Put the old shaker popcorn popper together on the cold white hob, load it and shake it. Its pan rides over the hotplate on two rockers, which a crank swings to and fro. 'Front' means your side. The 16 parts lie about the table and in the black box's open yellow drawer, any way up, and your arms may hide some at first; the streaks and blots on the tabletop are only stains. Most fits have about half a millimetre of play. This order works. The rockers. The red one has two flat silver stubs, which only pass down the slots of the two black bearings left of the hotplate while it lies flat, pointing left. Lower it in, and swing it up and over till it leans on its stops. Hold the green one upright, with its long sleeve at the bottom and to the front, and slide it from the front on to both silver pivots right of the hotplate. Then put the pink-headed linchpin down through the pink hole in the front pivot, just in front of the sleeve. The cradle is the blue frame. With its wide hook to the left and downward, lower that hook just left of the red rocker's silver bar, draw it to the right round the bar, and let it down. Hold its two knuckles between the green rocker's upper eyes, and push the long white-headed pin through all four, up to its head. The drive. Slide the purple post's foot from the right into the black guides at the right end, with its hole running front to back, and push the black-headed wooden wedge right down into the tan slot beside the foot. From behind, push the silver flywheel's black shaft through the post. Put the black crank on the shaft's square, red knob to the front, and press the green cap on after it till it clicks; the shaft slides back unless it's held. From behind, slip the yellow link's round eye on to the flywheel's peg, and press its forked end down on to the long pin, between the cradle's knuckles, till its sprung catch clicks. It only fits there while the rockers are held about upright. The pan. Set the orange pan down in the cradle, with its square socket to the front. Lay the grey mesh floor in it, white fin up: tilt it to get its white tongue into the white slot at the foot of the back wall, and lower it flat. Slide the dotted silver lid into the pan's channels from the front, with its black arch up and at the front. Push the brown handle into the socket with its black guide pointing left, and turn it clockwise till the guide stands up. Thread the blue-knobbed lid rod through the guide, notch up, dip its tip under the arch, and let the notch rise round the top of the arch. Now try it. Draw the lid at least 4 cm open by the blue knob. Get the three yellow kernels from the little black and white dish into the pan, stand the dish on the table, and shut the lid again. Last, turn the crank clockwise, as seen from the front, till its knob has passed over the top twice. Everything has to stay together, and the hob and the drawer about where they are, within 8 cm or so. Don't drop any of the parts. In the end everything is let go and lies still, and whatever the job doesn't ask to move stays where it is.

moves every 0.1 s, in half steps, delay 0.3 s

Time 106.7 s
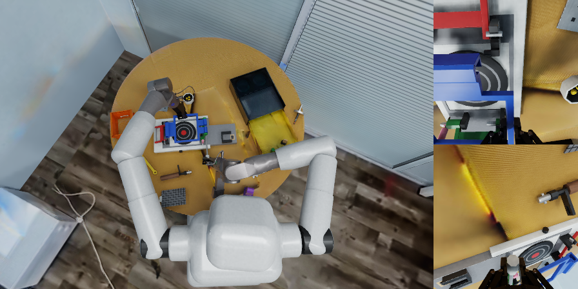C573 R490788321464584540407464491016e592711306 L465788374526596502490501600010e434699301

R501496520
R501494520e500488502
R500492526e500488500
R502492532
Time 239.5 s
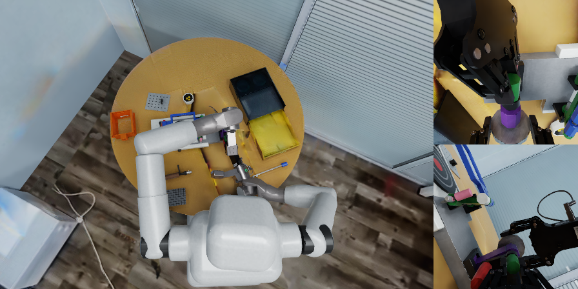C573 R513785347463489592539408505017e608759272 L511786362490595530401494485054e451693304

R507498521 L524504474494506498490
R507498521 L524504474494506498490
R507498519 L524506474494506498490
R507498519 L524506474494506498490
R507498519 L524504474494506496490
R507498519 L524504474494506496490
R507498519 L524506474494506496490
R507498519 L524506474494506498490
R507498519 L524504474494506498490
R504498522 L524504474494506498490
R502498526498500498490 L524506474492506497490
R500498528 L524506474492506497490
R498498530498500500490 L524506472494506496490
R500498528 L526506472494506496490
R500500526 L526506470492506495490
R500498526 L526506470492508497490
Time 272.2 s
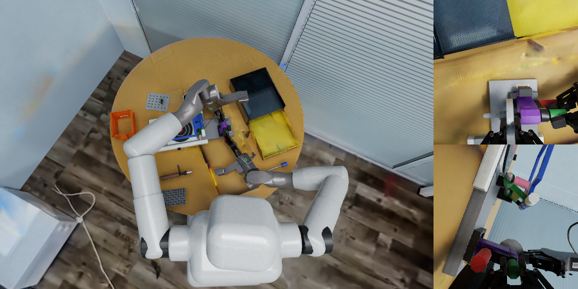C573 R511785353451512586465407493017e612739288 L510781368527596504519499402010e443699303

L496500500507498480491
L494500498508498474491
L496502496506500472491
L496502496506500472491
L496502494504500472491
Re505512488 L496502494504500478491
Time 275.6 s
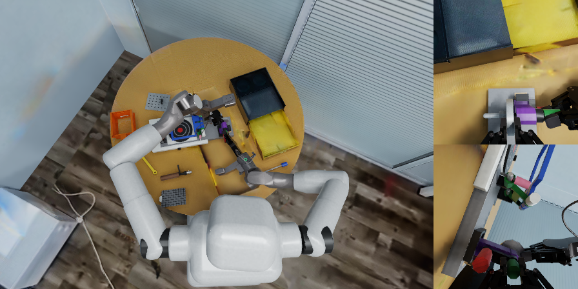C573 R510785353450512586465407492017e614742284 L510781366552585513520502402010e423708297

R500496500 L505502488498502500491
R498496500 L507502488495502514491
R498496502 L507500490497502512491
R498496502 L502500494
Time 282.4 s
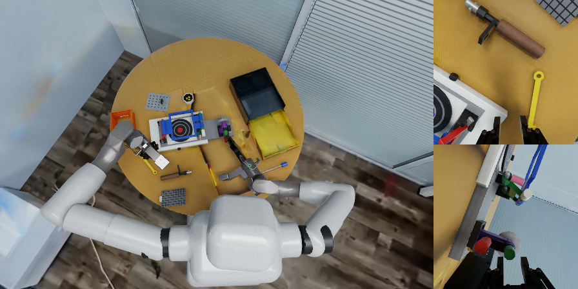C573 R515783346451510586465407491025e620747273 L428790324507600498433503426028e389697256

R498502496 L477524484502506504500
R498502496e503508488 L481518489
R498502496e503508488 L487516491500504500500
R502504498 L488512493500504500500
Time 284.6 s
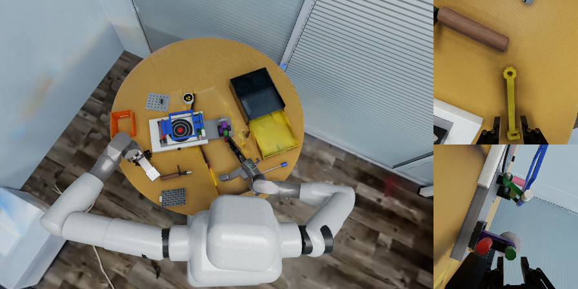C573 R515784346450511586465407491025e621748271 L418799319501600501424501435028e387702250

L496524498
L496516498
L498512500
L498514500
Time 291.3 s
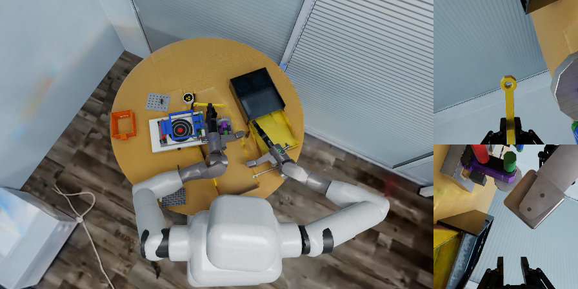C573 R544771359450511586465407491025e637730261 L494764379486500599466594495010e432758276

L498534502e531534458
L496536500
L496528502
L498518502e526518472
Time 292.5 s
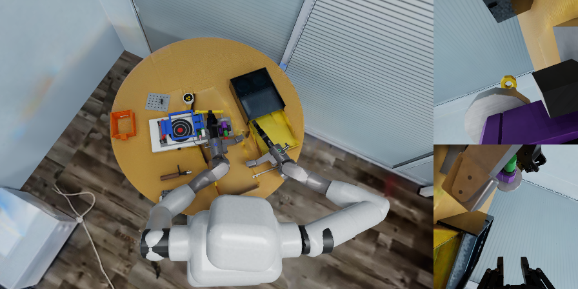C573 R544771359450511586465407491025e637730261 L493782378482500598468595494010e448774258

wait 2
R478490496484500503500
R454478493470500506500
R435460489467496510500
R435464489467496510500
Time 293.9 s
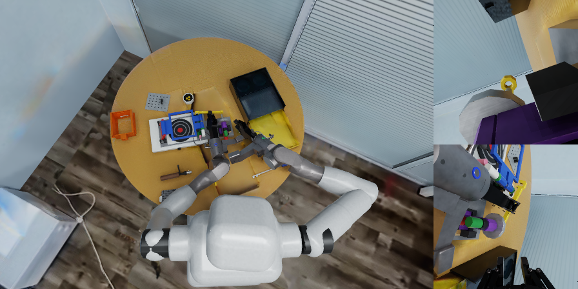C573 R523766356447548570472412539025e630731274 L493783379481501598469595493010e449774257

R440496494467498508500
R440498494465500508500e443518540
R440502494465500508500e441518538
R438506494465498508500
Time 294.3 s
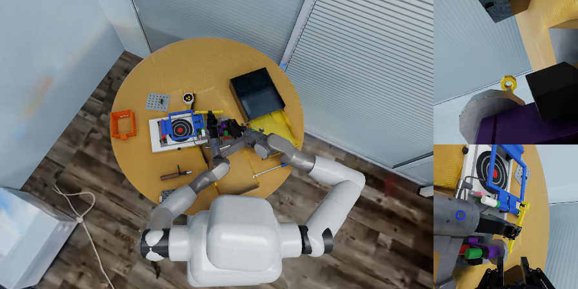C573 R510766353443563554477425562025e620733285 L493783379481501598469595493010e449774257

R442510494465498508500
R442510494465500508500
R442514492464500505500
R440516492464500505500
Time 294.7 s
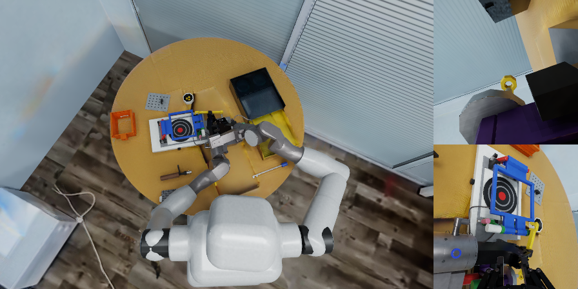C573 R498767351440571536479443579025e609735292 L493783379481501598469595493010e449774257

R440518494465500508500
R440522494465500508500
R444526492466498506500
R452524493472498506500
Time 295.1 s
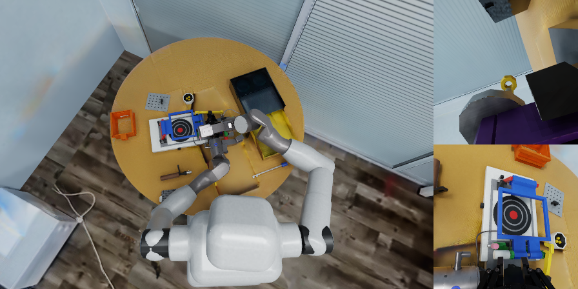C573 R486771349437576516481464592025e597736298 L493783379481501598469595493010e449774257

R462518495478500504500
R472518496482500503500
R476516496486500503500
R480512499490500503500
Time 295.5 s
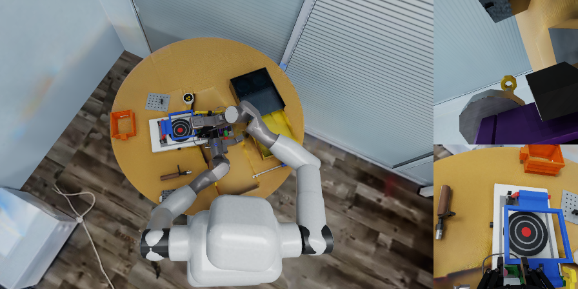C573 R477775348434575500481483597025e586737301 L493783379481501598469595493010e449774257

R484510497492500503500
R486510495492500501500
R488510495492500501500e487486507
R486508497492498501500e489484507
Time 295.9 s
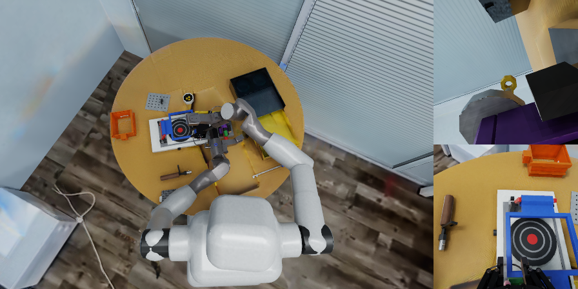C573 R472778347432573492482493598025e579737301 L493783379481501598469595493010e449774257

R492510503494500500500
R494506500
R496502498
hold
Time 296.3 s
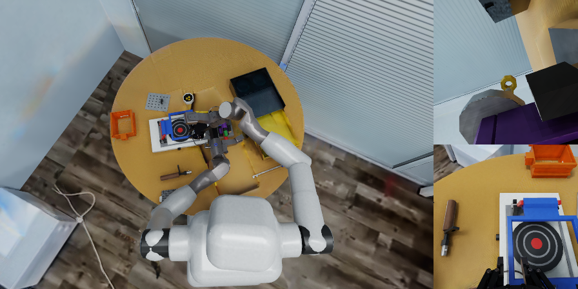C573 R470780347431572488482499598025e577736302 L493783379481501598469595493010e449774257

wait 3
R490512497
R482522495
R478526492500498502500
R488516497
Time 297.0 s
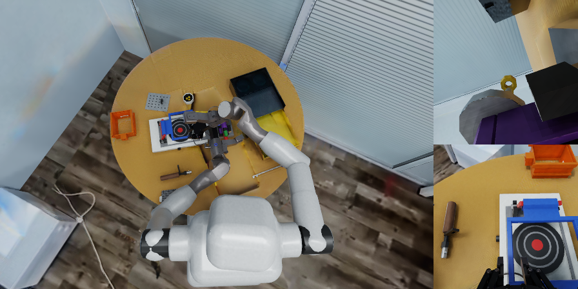C573 R469780347431571487482500598025e575736302 L493783379481501598469595493010e449774257

R492514499500500500494
R490512499500500500494e494490504
R488512497500500500495e492490505
R492512501
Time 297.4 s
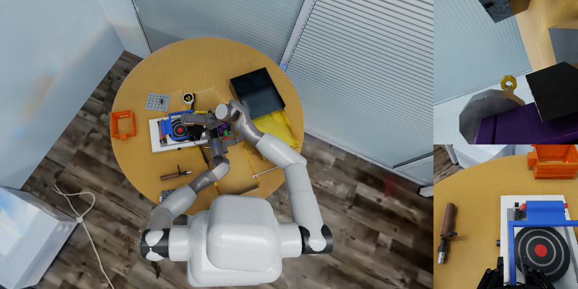C573 R465784346431571486481500598024e572737302 L493783379481501598469595493010e449774257

R490510499500500500494
R490510497500500500495
R492510499
R496506500500500500486
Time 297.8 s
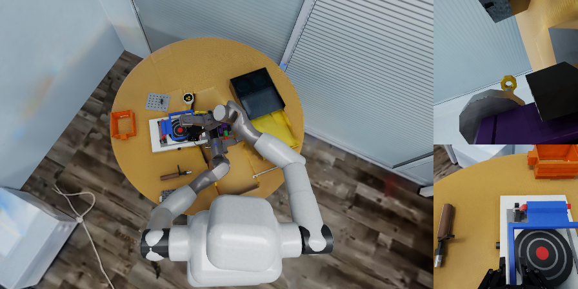C573 R463786345431571486481500598018e571736302 L493783379481501598469595493010e449774257

R500502500500500500486
R500500500500500500492
R500500500500500500492
R502502500500500500492
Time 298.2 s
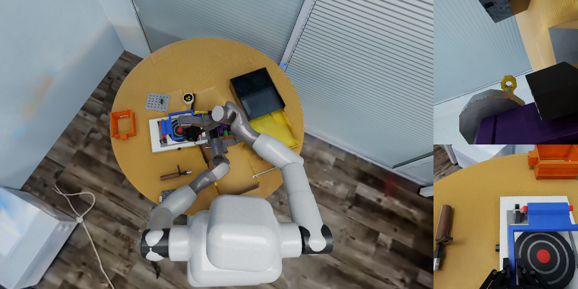C573 R462787345430571486481501598010e570737302 L493783379481501598469595493010e449774257

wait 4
R494498500
R488496497
R484496497
R484496497
R484498497
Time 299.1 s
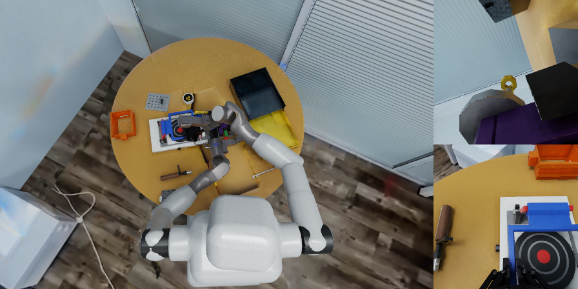C573 R462787345430570486481501598010e569737302 L493783379481501598469595493010e449774257

R482498497
R488498497
R494500498
hold
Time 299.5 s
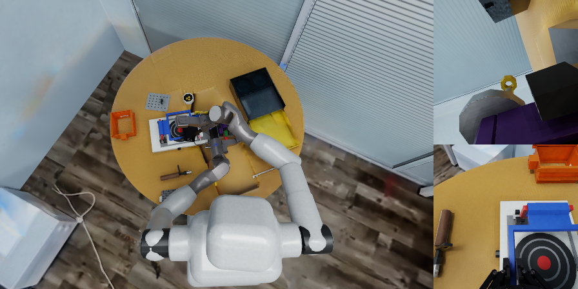C573 R459786345430570486481501598010e567736302 L493783379481501598469595493010e449774257

Re500490504
Re500490504
hold
hold
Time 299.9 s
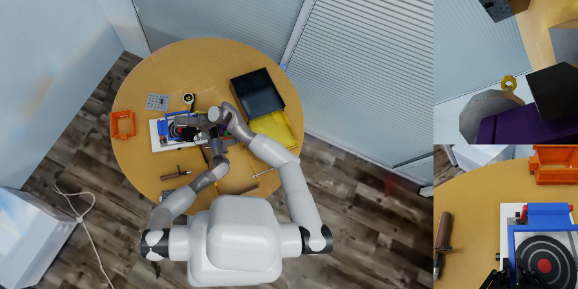C573 R458786344430570486481501598010e566736302 L493783379481501598469595493010e449774257

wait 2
L501498492500498500490
L501498486500496500490
L505500484
L507502486e518512471
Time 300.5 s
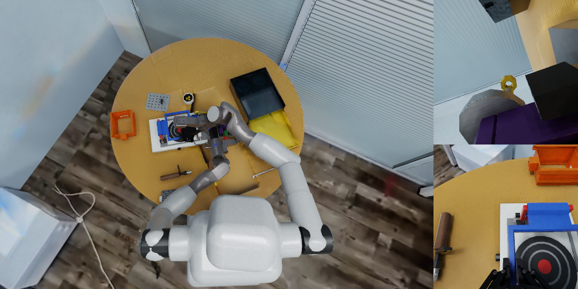C573 R457786344430570486481500598010e566735302 L493783378481501598469595493010e449774257

L505500486e520512467
L499506484
L499504482
L503500482
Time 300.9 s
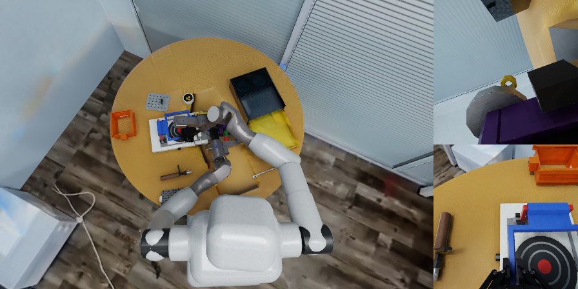C573 R457786344430570486481500598010e566735302 L494782376480500598468595494010e451775255

L503500482e510508475
L505500482e514508471
L501504488
L501502488
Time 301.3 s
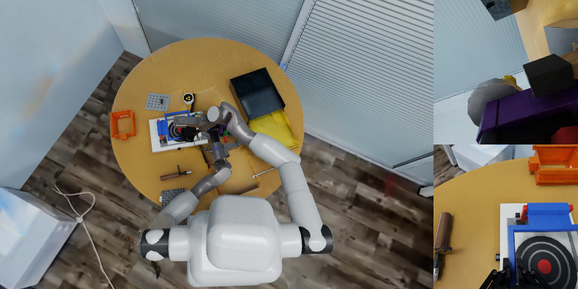C573 R457786344430570486481500598010e566735302 L494783373479500598469595493010e452776251

L501500486
L501500488
L500500494e507502486
Le509502489
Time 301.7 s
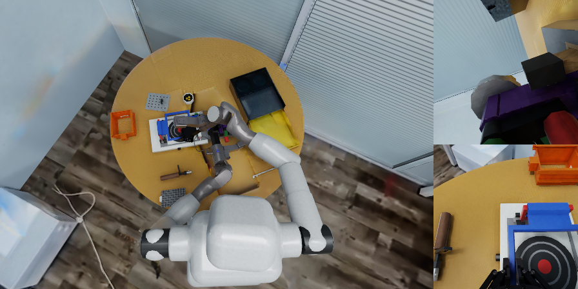C573 R458786344430570486481500598010e566735302 L495783371479500598469595493010e453777248

hold
hold
hold
L504500498
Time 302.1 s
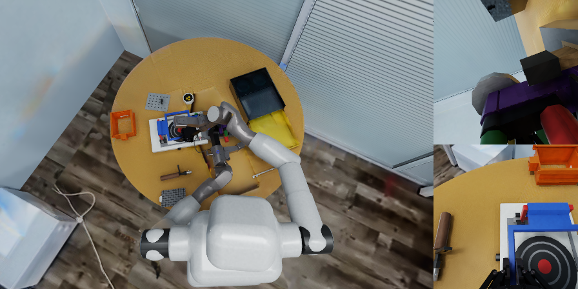C573 R458786344430570486481500598010e566735302 L495783370479501598469595493010e454778246

L508502499498502498490
L510504499498504496490
L510504499500504496490
L508502499
L508502499
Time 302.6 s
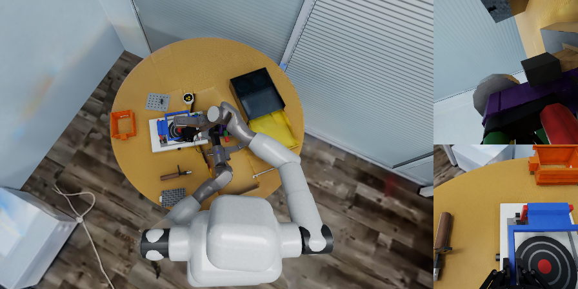C573 R458786344430570486481500598010e566735302 L495783370480501598470595493010e454778245

L508502499
L508502499
L506502498
L506502496
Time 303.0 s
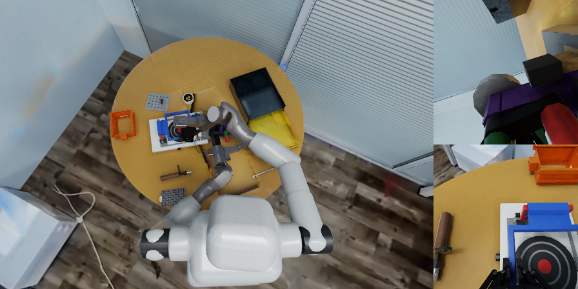C573 R458786344430570486481500598010e566735302 L496783370480501598471595493010e454778245

L506502498
L506502498
L506502498
L506502498
L506502498
L506502498
L506502498
L502502498498502498490
L498502498498502496490
L496502498500502494490
L492502497501502492490
L494504498501502492490
L494504498503500490490
L494504500503498490490
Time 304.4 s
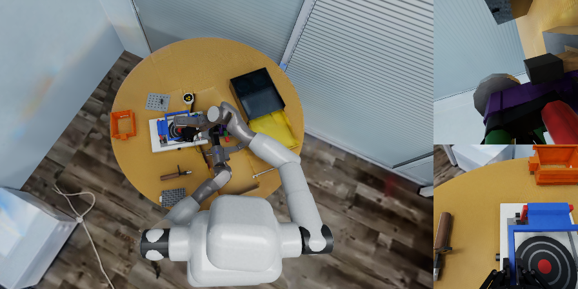C573 R458786344430570486481500598010e566735302 L495783370482502598474596493010e454778244

L492508499501498490490
L492512499501498486490
L492514499501498484490
L494514500501498484490
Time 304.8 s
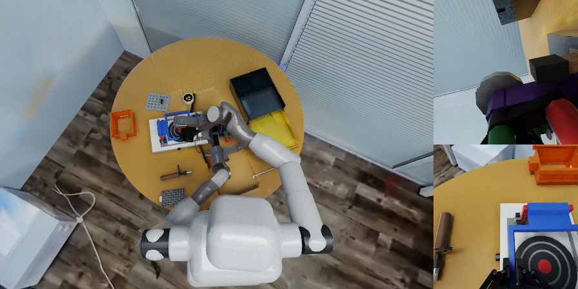C573 R458786344430570486481500598010e566735302 L495784370483501599480598496010e454778243

L496516500501498484490
L496514500499498490490
L496514500
L496514500
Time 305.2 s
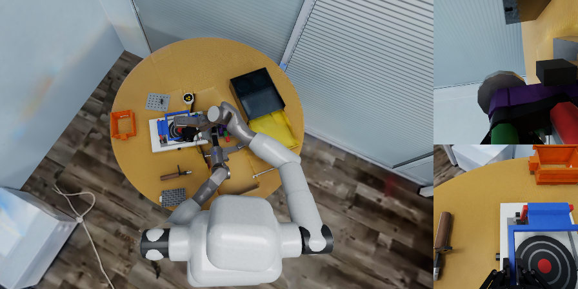C573 R458786344430571486481501598010e566735302 L495784370483500599491600499011e456778241

L496512500
L496512500
L496512500
L496512500
L496512500
L498510498
L498510498
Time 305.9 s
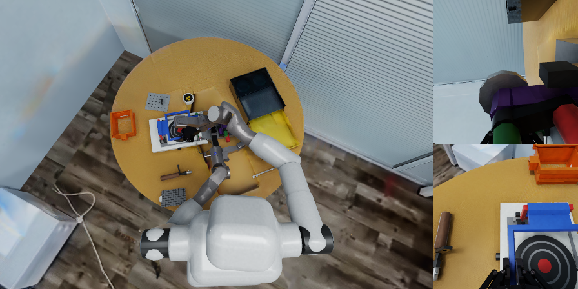C573 R458786344430571486481501598010e566735302 L495785370483500598494600499012e458778241

L498502500500500500490
L498502500500500500490
L498502500500500500490
hold
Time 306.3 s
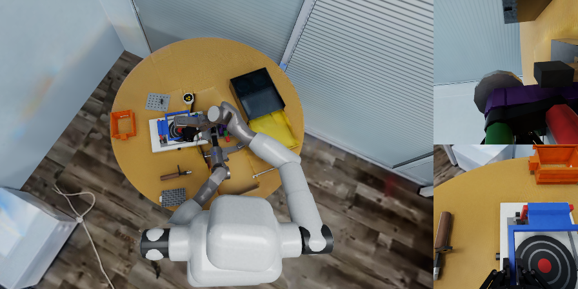C573 R458786344430571486481501598010e566735302 L495786370483502598495600497010e458779240

R498500500502500500514 L498500500500498502514
R498500500500500500509 L498500500500498502509
R500498500500500500507 L498500500500500500506
R500494504 L494494502
R498494504 L492492501
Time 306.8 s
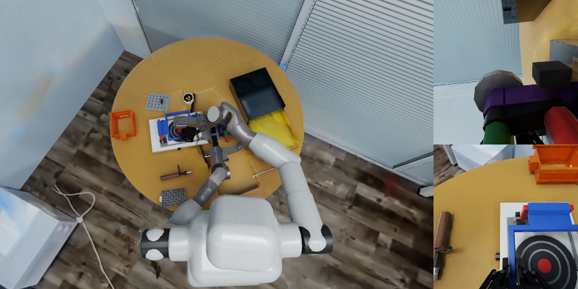C573 R458787344431571486481500598015e566735302 L495787369483502599495600497015e458779240

R500494504 L492492501
R500494504 L492492501
R500494504 L492492501
R500494506 L494494502
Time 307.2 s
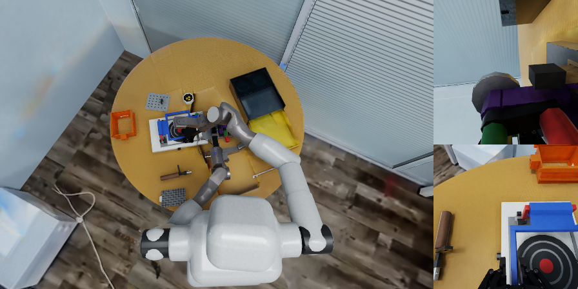C573 R458787344431571486481501598019e566735302 L496787369484503599495600496019e458779240

R500494506 L496496502
R500496504 L498496502
R500496504 L498496502
R500496504 L498496502
R500496504 L498498502
R500496504 L498498502
R500496504
R500496504
R500498504
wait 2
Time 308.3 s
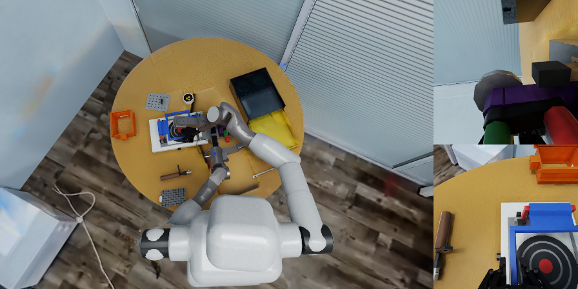C573 R458787344431571486481501598019e566735302 L495787369483502599495600497019e457779240

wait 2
R506484500 L503498482
R514468503 L506496466
R528454502 L515488463502506504500
R538448499 L516478469503512508500
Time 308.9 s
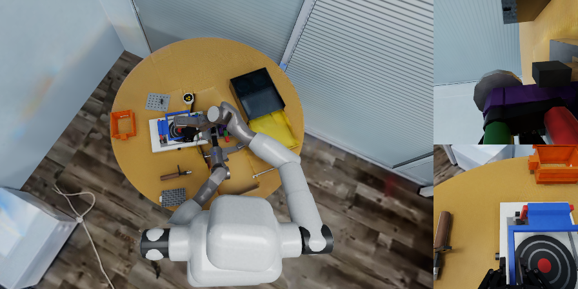C573 R458786344431571486481500598019e567734303 L495786369483502598494600497019e457779240

R551440492 L515462485505518514500
R559434486 L514452497505522518500
R561440482 L508452505505522518500
R557448482 L503460508505522518500
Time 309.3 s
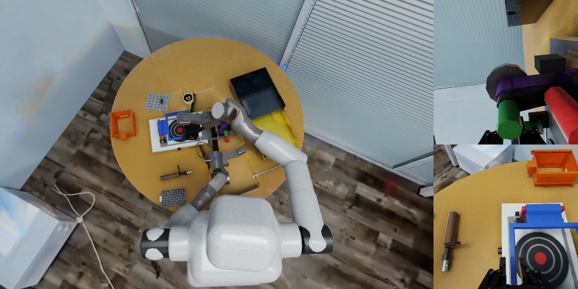C573 R463777344431571486481501598019e574732304 L497783363488500599490599499019e453778237

R554454480 L501466508505520518500
R554454480 L497470510505518518500
R554452480 L495474508503518518500
R553454482e555472492 L491476507501516518500
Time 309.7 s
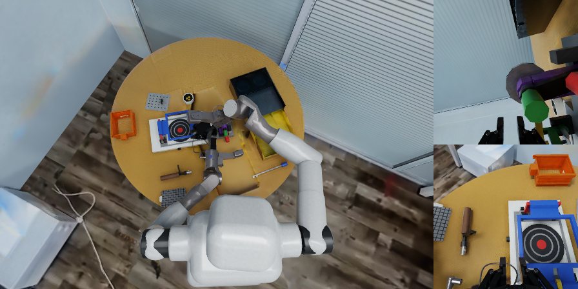C573 R475766341431571486481501598019e586730304 L498775365503497600477597504019e441777239

R553454482e555468492 L485476509501516518500
R557456484 L483478509503516520500
R555456482 L481482509503514520500
R533472488 L473484510498516524500
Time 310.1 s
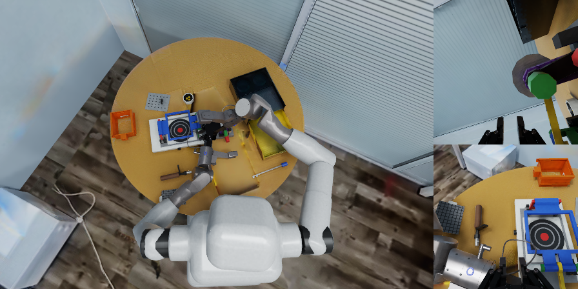C573 R485756337430570486481501598019e596726302 L497771366516497599466594508019e430773241

R510490497 L465484512498518528500
L451482513498518532505
Re506484502 L447488512498518534505
Re506482502 L435490511496514534500
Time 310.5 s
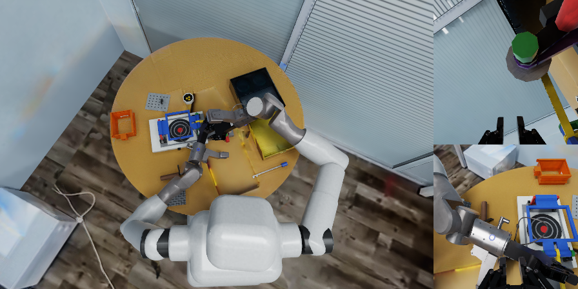C573 R493749334430571487481500598019e604722300 L493769368528501596453587513019e419767244

R506504502 L431494511494512534500
R504504500 L427498511494510534500
L425500509494508532500
L443500506494504524500
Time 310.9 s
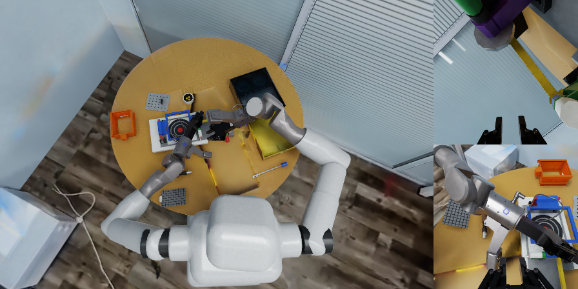C573 R493749334430570486481500598019e605720300 L482768370538512592436575516023e406756245

L441502506494502522500
Re504486500 L434508503492502524500
Re504484500 L429506505492502522500
L431506505492500522500
